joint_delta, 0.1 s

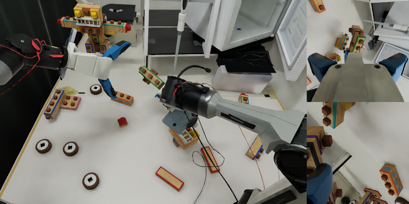R joints 45 87 -64 -43 52 -22, 395 -102 167, 70 -9 -70, -50 64 -58, 29. L joints -7 91 -79 -50 57 102, 393 42 254, 42 -74 -52, 51 -28 81, 47. Camera -136 -16 705, 66 -5 -75, -3 -100 5

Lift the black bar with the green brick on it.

R563520498421500549471 L459488451611544407501
